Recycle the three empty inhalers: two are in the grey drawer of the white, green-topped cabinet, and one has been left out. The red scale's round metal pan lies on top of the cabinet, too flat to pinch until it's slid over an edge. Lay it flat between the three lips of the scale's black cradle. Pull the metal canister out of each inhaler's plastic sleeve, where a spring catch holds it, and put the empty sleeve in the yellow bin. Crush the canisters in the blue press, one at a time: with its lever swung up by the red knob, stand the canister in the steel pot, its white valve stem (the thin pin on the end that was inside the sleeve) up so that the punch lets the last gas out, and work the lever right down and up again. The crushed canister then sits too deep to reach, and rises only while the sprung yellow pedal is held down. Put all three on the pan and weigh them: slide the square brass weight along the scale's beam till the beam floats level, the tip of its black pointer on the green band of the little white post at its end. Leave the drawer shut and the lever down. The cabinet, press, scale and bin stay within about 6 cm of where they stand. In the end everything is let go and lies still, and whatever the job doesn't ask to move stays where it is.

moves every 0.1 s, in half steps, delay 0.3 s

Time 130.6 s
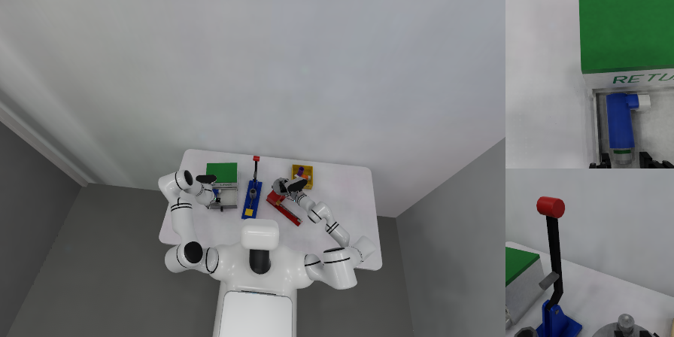C560 R540811411469560574592500538026e601762309 L446839395496596527600504500037e435709359

R510446475 L502506494498500500472
R513444479 L502502498500500500483
R495460482491498511514 L502500500500500500489
R475464482482496523514 L502502498500500500489
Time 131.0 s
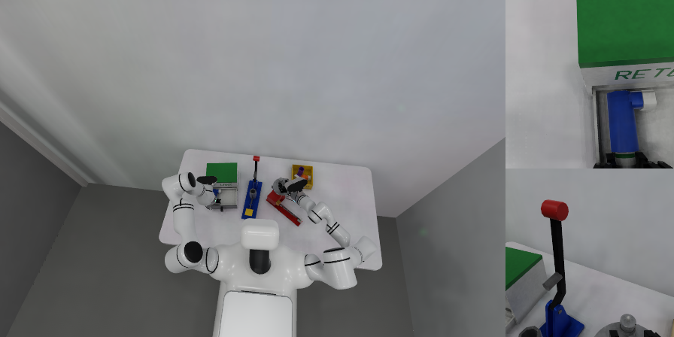C560 R539807409469560574592500539031e603761309 L446843396496596526600504500024e436712360

R463468488480494525509e512476525 L502502498500500500489
R457482491480494525500e502484524
R451494489476494530500 L501474490
R449494489478494530500 L501444484
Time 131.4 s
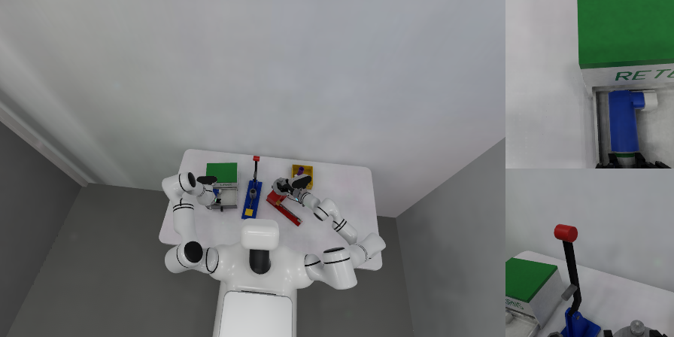C560 R536799405460562568591514540044e607756311 L446843396496596527600504500021e436712360

R456496495482496525500 L505428488504502498490
R458498495485496521500 L511428485506502498490
R462500495485496519500e481512511 L511434483506502498490e479442483
R459502493485496519500e479514511 L532444500509504489490
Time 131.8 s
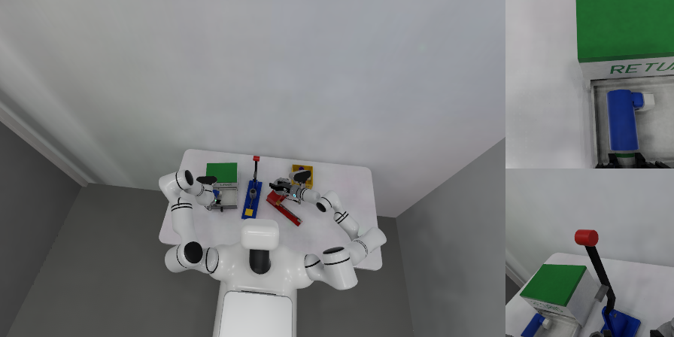C560 R526798402445563555583539540045e607753316 L447837392496597526600504500021e434707359

R457500493483496521500 L553454512513510483490
R459498493485496519500 L557462512513508481490
R461498493485498519500 L550466505511506481490
R459498491483496521500 L554466502513508481490
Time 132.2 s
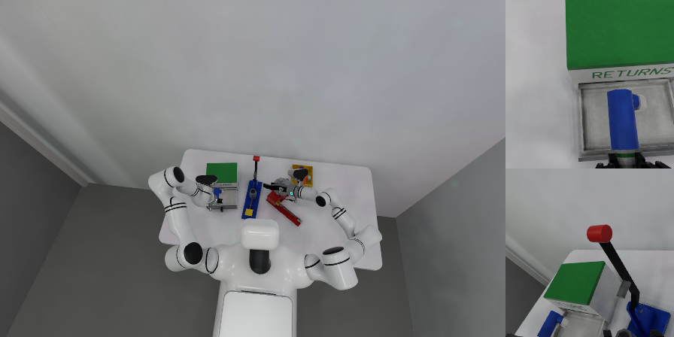C560 R517798400433559545574556537045e604755319 L455824390506595531600495496021e427698355

R459498493485496521500 L552468502513508481490
R460498495485496521500 L552468502511508481490
R459498493483496519500 L552466504511506481490
R463496492485496519500 L550468505511506483490
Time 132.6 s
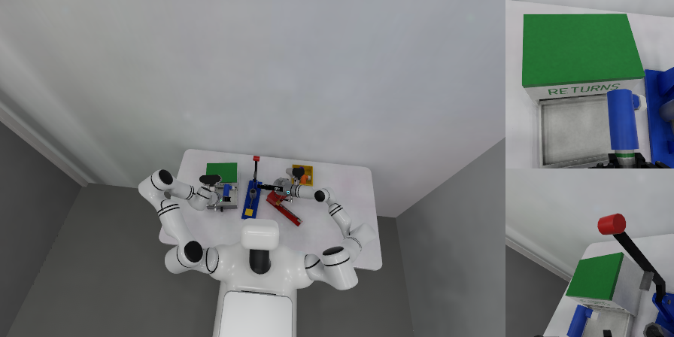C560 R510798399425554538566568533045e600756321 L466818390519591537598484490021e420699352

R476496494493498513500 L528482502507504489490
R480500495493498511500 L522486503505502492490
R480498497493498511500 L526482504507502491490
R480498497491498509500 L528482504507504491490
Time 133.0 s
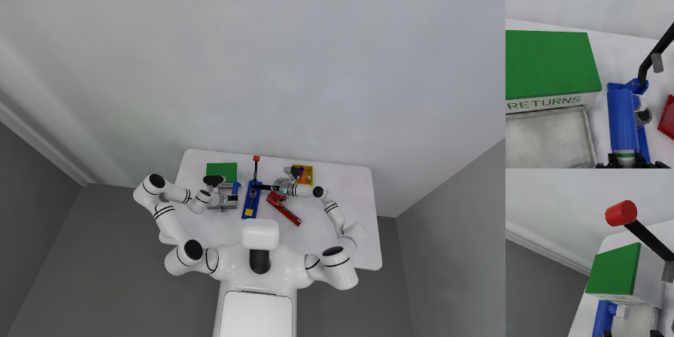C560 R503798398418548531556578527045e595759324 L477812390532585542595472483021e414702350

R484496497494498506500 L522488501503504492490
R488496499496498506500 L518490501504502494490
R490498499496500506500 L516490503504502494490
R490498499496500506500 L514492503504502496490
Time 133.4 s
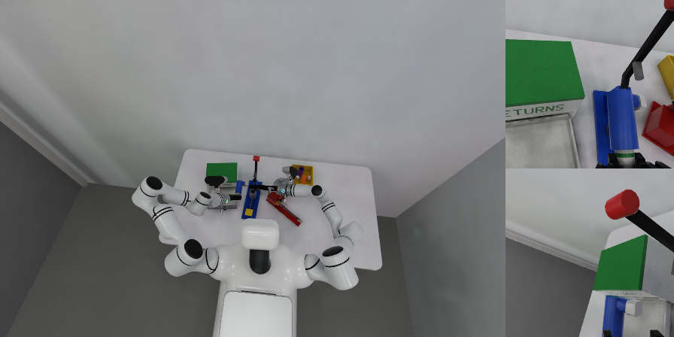C560 R499798397415544528551583524045e592760325 L482809390538581544592468479021e412705349

R490498499496498504500 L514492501502502496490
R492498499496500504500 L516490501504502494490
R490496499 L514490503504500494490
R496498498 L506496502e504498502
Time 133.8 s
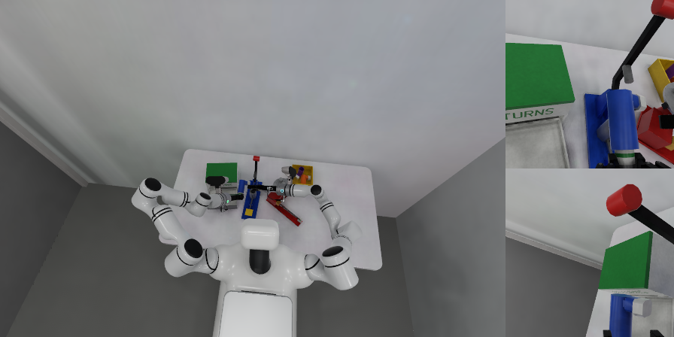C560 R497798396413542526547585522045e590760325 L485807390541579545591465477021e410706348

L502498502e506494504
L504496502
L504496502
L504496502
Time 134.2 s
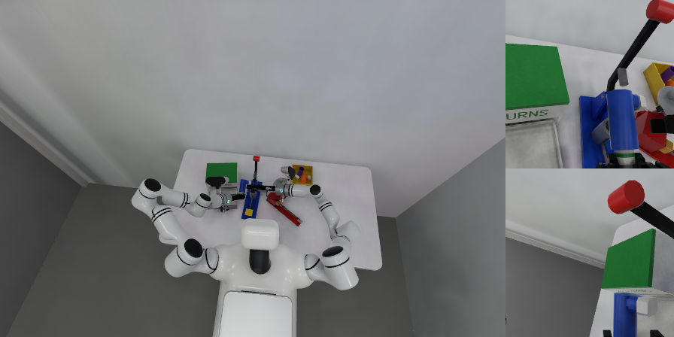C560 R496798396412541525546586521045e589761325 L487807391543578546590463477021e410707348

L504496502
L502498502
hold
hold
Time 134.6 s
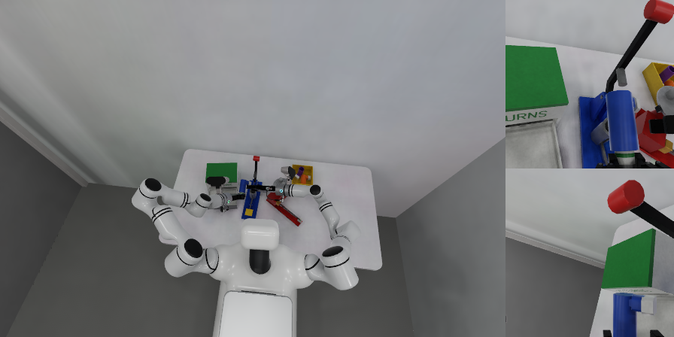C560 R496798396412541525546586521045e589761325 L487806391543577546590463477021e410707348

hold
R476512508498500502500
R455522515
R449518511
R455512509
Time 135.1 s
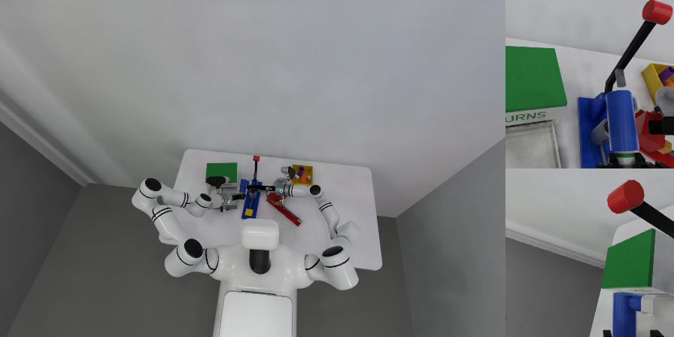C560 R496799397412541526546586521045e588761326 L487806391544577546590463477021e410707348

R468510506
R474506504
R486502505498500500472
R494498502498500500472
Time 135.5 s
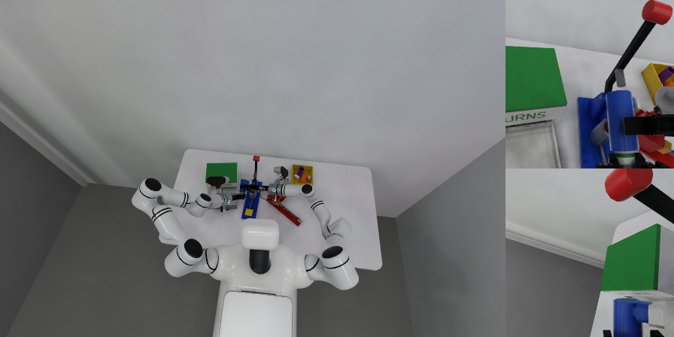C560 R487803399412540525546587520045e581761329 L487806391544577546590463477021e410707348

R498498500500500500483
R500500500500500500487
R500498500500500500487
R500500500500500500487
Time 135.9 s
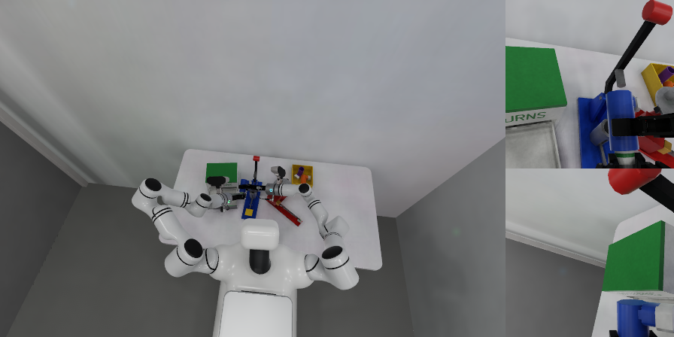C560 R485803399412540525545587519032e579761330 L487806391544577546590463477021e411707349

R500498506 L500502494
R501496510 L497504488
R507488538 L496510466
R512482563 L494516444
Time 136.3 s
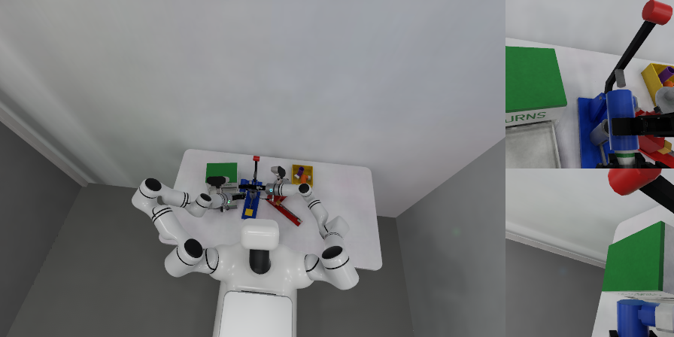C560 R485803399412541525545587519032e578761331 L487806391544577546590463476021e410707348

R544482555505508492490 L498520446494502500490
R563488508507502482490 L499508482
R570494491511500479490
R574498503510502477490
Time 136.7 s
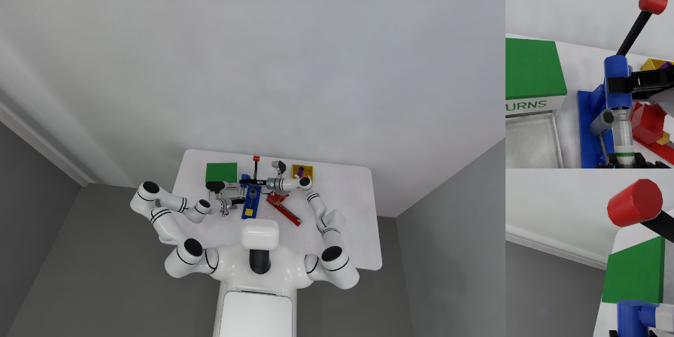C560 R487801407412541525546587519032e577757335 L486808385544577547590463476021e408710347

R577498507510502475490e564468496
R571496511510502477490e556466498
R566496526510502477490
R563500540510502475490
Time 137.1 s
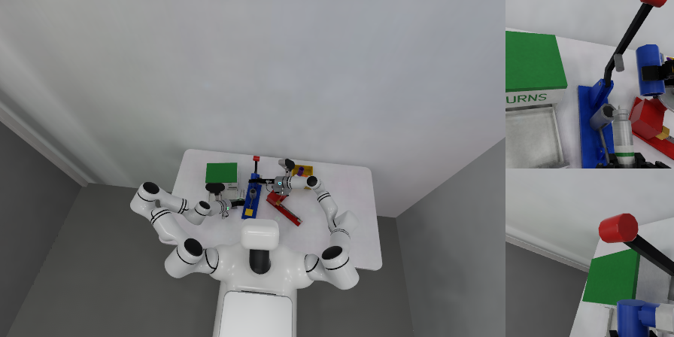C560 R500800406420552528559577524032e588754334 L486808384544577546590463477021e408711347

R555496542508502477490
R547498549506502478490 L517500511510500497490
R542502557506500478490 L534500522520502495490
R540500561508500477490 L543504519520502495490
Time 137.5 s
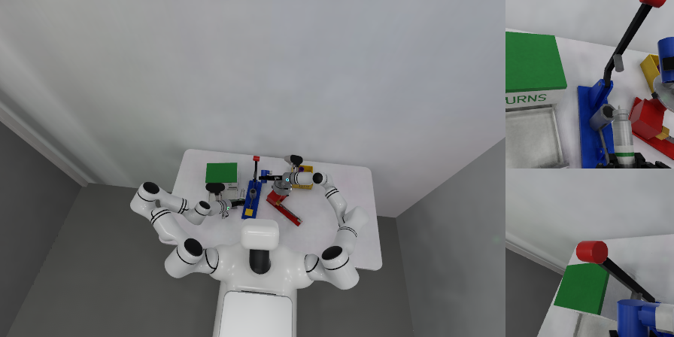C560 R513800412430563533571565527032e594746336 L486808384544577546590463476021e408712347

R523498537505500488490 L525506510512500497490
R524504534505500488490 L529504512512500495490
R539512545505500480490 L536502524520500495490
R544512553506500478490 L544502523522502493490
